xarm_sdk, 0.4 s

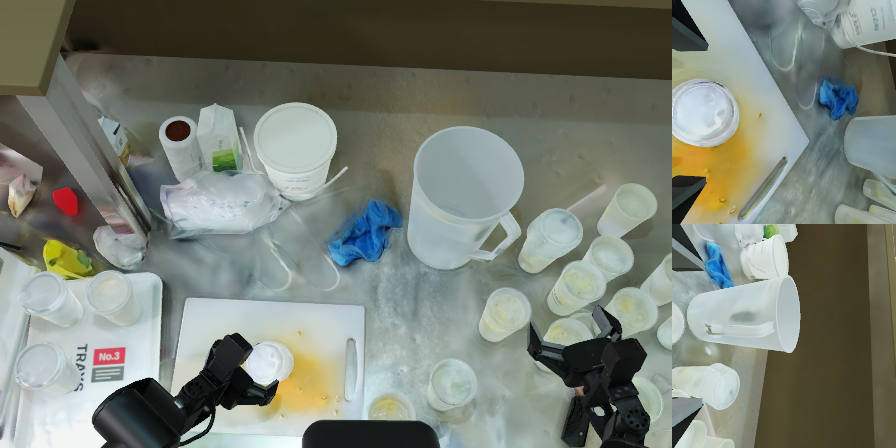R 359 -326 293, 93 26 -26, 28 -96 1, 107. L 299 187 84, 55 -45 -70, -63 -77 0, 107. Camera 22 42 1268, 44 1 -90, 5 -100 1
right.set_servo_cartesian([358.6, -325.9, 292.9, 177.3, -75.0, 18.7])
right.set_gripper_position(850)
left.set_servo_cartesian([298.9, 186.9, 83.9, -179.8, -45.6, -39.4])
left.set_gripper_position(850)

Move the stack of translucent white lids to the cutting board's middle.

left.set_servo_cartesian([297.0, 187.0, 82.4, -180.1, -45.3, -39.2])
